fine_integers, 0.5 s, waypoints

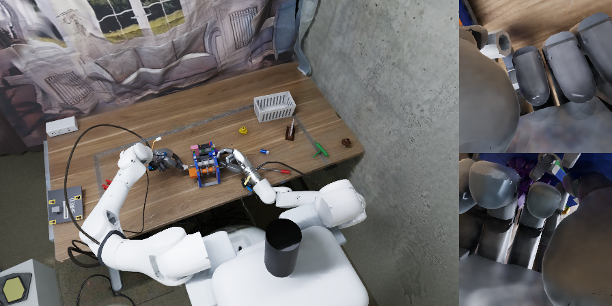R 510 -29 97, 38 92 -11, -92 39 1, 0, tips -40 -162 224, -40 -167 224, -8 -128 156, 13 -124 144, 20 -139 139. L 530 133 66, -53 -42 -73, 79 7 -61, 19, tips -50 157 223, -50 184 223, -16 144 139, 0 148 130, 17 150 127. Camera -195 170 1238, 52 -19 -83, -34 -94 0
50952,-2872,9657,-9660,14746,8812,0,-4000,-16173,22442,-4013,-16651,22413,-814,-12799,15604,1267,-12425,14411,2019,-13933,13907,53036,13335,6595,-17429,-21705,10610,1870,-5024,15713,22278,-5027,18448,22350,-1643,14368,13873,38,14792,12971,1729,15034,12651

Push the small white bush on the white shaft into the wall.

50956,-2872,9652,-9646,14689,8826,0,-4003,-16168,22446,-4010,-16645,22409,-815,-12799,15595,1267,-12425,14410,2019,-13933,13906,52961,12420,6761,-17539,-21561,10722,0,-5036,15694,22288,-5023,18441,22347,-1643,14369,13872,40,14788,12976,1731,15029,12657
